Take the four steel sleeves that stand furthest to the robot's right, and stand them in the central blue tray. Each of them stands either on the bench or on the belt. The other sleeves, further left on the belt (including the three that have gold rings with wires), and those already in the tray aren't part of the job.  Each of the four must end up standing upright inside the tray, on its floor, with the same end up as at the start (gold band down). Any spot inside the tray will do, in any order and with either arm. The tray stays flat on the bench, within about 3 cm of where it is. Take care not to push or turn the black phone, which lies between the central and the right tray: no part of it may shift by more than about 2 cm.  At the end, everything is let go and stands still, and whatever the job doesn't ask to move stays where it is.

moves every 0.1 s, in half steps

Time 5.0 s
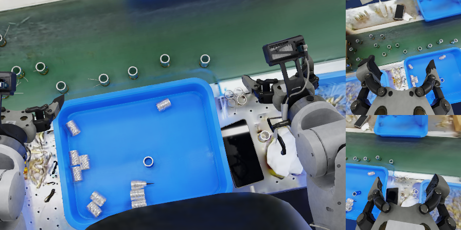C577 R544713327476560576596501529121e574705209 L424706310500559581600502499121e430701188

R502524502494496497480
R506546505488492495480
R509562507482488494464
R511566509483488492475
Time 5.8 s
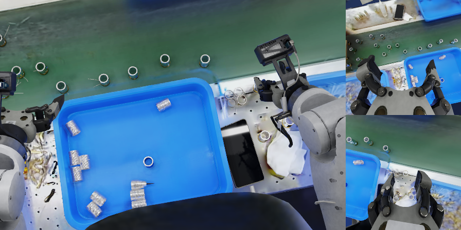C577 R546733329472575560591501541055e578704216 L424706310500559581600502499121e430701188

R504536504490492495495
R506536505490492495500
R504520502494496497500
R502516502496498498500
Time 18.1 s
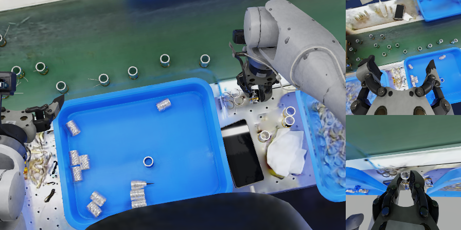C577 R543756323501597474600500506023e575661278 L424706310500559581600502499121e430701188

R498472502
R500488502
hold
hold
R496474498
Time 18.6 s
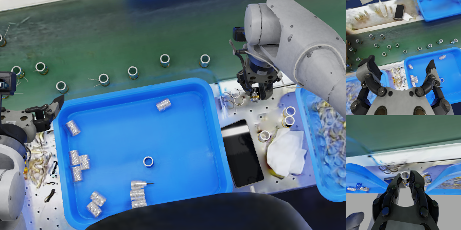C577 R543753323502597474600500506023e578659278 L424706310500559581600502499121e430701188

R492450495
R482442498514496501490
R478448498526494503490
R469460489532490505490
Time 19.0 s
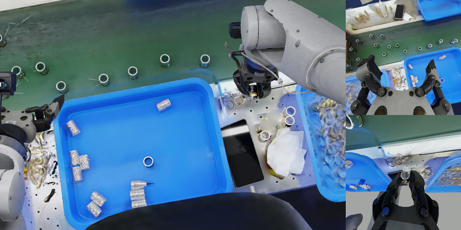C577 R539744323502599486600500509023e586654277 L424706310500559581600502499121e430701188

R463470488534490505490e554480483
R455482484536490506490e540492482
R455488484536490506490
R454496481534488505490
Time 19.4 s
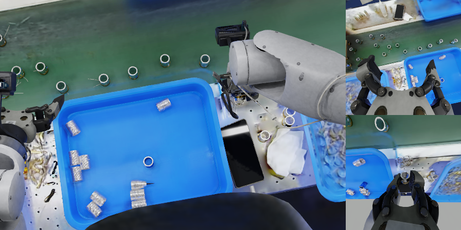C577 R531741321499599513599500515023e594653274 L424706310500559581600502499121e430701188

R454500479531488507490
R452502479533490507490
R452502477533490507490
R450504477531486513490
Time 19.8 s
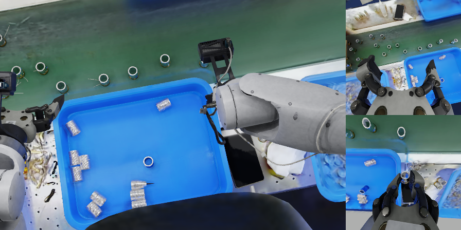C577 R521740319491592537597500523023e597658270 L424706310500559581600502499121e430701188

R472504483515492510490
R493504487
hold
hold
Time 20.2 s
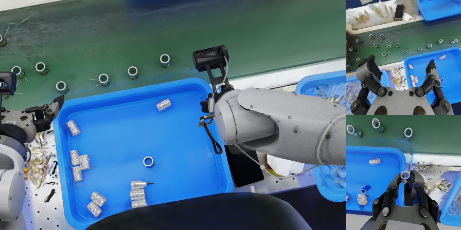C577 R519741318488591540597502525023e598661268 L424706310500559581600502499121e430701188

hold
R482498494514496503490
R467500493525490509490
R474506483516496504490
R474506481518500502490e489626412
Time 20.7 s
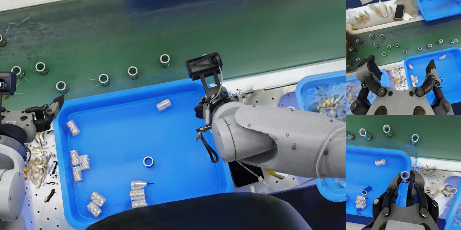C577 R515740318483584551595501531023e598668264 L424706310500559581600502499121e430701188

R463500486529498507490e485630404
R451510469533498511490e481616406
R450520459529496513490e482582420
R449516467527492513490
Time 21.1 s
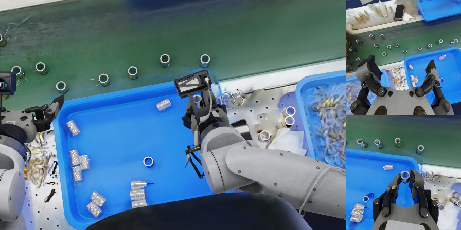C577 R506739316476568570594499533023e595686249 L424706310500559581600502499121e430701188

R450510475529492513490
R454516477529492511490
R454522475527490511490e473552427
R458530478525492511490e468552420
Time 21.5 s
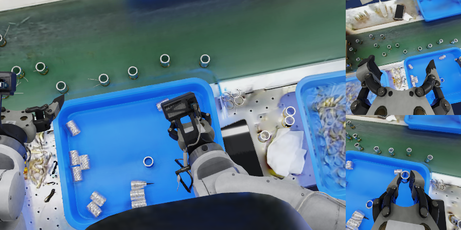C577 R497740313466547581592499539023e592694239 L424706310500559581600502499121e430701188

R464538478519496512490
R477530484509498507490
R487528491
R490526497e479516472
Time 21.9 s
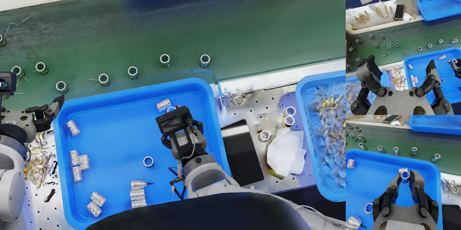C577 R493746311463540584591499541023e587698231 L424706310500559581600502499121e430701188

R488528495e477518468
R495520493
R496514496
R498512500
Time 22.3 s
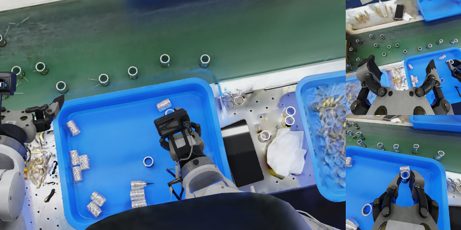C577 R492749311463540584592500540023e584701227 L424706310500559581600502499121e430701188

R498518498
R496514498e486508479
R496514498e486510475
R498516496
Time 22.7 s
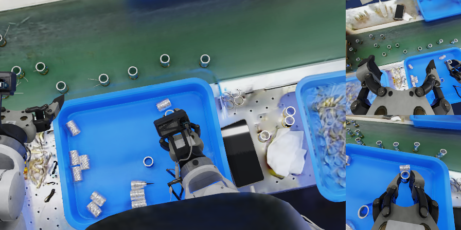C577 R492752311463540584591500540023e583702225 L424706310500559581600502499121e430701188

R498514496
R498508498
R498502500
hold
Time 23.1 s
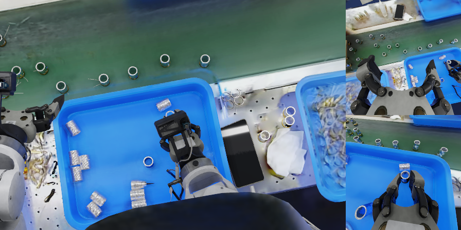C577 R492753311463540584592500540023e582702224 L424706310500559581600502499121e430701188

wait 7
R500504498
R500506498
R500508500
R500506500
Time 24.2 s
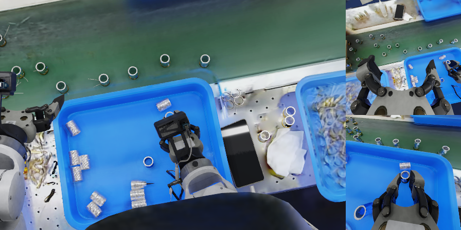C577 R492754311463540584591500540023e582702224 L424706310500559581600502499121e430701188

R500506500
R498506500
R500508500e491504485
R500500500
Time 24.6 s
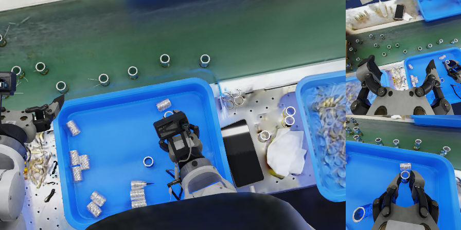C577 R491754311463540584591500541023e581703223 L424706310500559581600502499121e430701188

R500500500500500500490
hold
hold
hold
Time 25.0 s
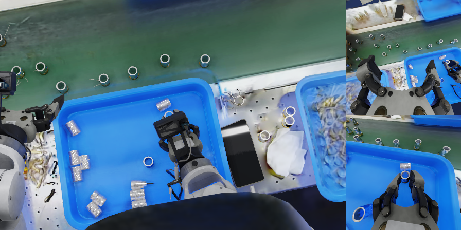C577 R491754311463540584591500541023e581703222 L424706310500559581600502499121e430701188

hold
R500500500500500500525
R500500500500500500525
R500500500500500500521
hold
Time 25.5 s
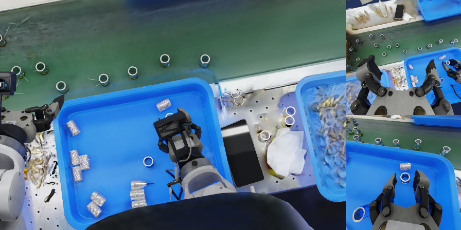C577 R491754311463540584591500541046e581703222 L424706310500559581600502499121e430701188

hold
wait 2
R500476500
R500452500
R518438498498498498500
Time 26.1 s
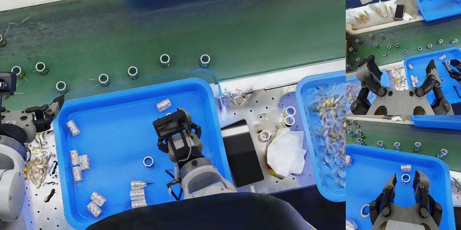C577 R492749310463541583591500541046e583702223 L424706310500559581600502499121e430701188

R537440496496496498500
R557456496492494495500e563476490
R567470493491494493500e564472484
R573484489489494493500
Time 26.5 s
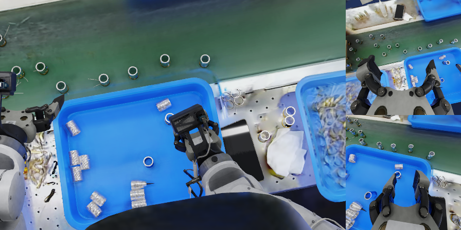C577 R502742308460547579589500545046e595697222 L424706310500559581600502499121e430701188

R574488487489494493500
R575492489489494493500
R574494487489492493500
R576494487489494491500
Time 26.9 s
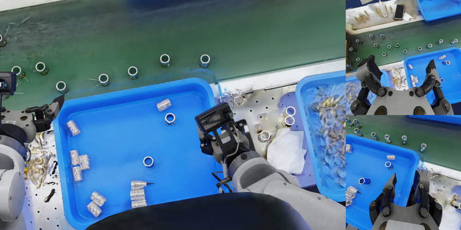C577 R515741306459556572587501549046e607688221 L424706310500559581600502499121e430701188

R578494488489494491500
R574494487489492491500
R576496487489492489500
R576496487489492489500
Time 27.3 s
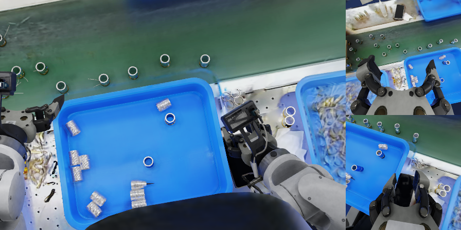C577 R529740303458564564584501554046e618676221 L424706310500559581600502499121e430701188

R573496489491494491500
R549498495495496493500e525460492
R541502494495496493500e519468494
R537502490494496495500
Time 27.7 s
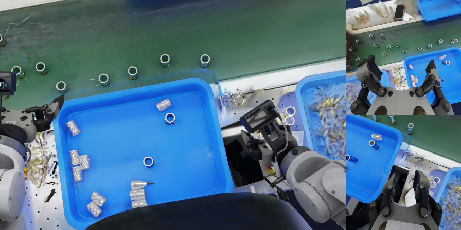C577 R539740301459569560583501556046e624668220 L424706310500559581600502499121e430701188

R541502492495496493500
R525502494496498496500
R520502498498498498500
R519504496496498498500
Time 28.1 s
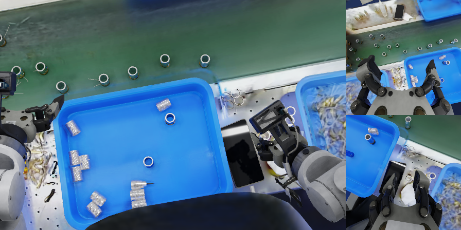C577 R544740300459571557582501558046e626662220 L424706310500559581600502499121e430701188

R522506498
R518506498498498496500
R512504497
R508508499498498498500
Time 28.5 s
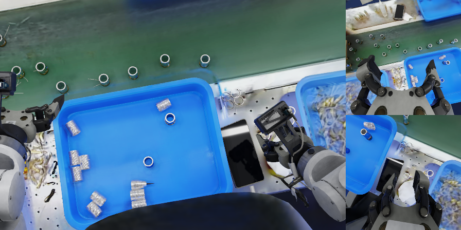C577 R546742299460573555581500559046e627660221 L424706310500559581600502499121e430701188

R508510499
R510512501496500498500
R506508501
hold
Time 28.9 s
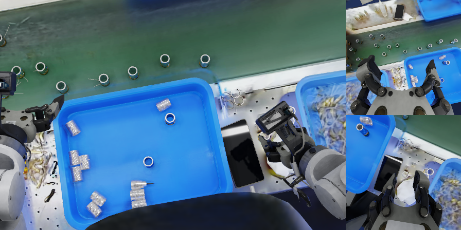C577 R548744299461574554581500559046e627660221 L424706310500559581600502499121e430701188

hold
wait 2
R500514498489492491494
R502528496477484484494
R501528506478482480500
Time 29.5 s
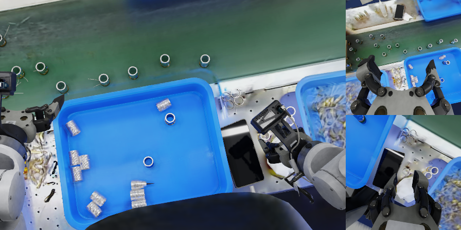C577 R548748297464583542576500565041e625663223 L424706310500559581600502499121e430701188

R499526510480484478500
R495524510489492489500
R493520511
R500520504
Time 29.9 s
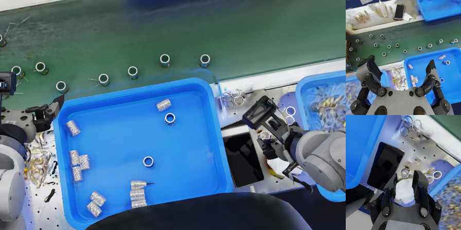C577 R548753298468588534572500569041e622670226 L424706310500559581600502499121e430701188

R498516500
R500514502
R500510500
R500510502
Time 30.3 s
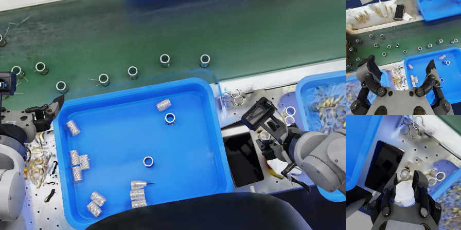C577 R548756299468588534572500569041e621671225 L424706310500559581600502499121e430701188

R500512500
R500514500
R500508500500500500460
R500504500500500500460
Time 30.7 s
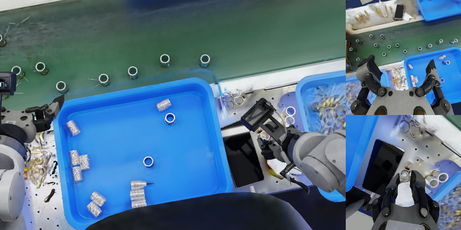C577 R548758299468588534572500569026e620672225 L424706310500559581600502499121e430701188

R500500500500500500473
R500500500500500500478
R500500500500500500478
R500500500500500500478
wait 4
R500486500
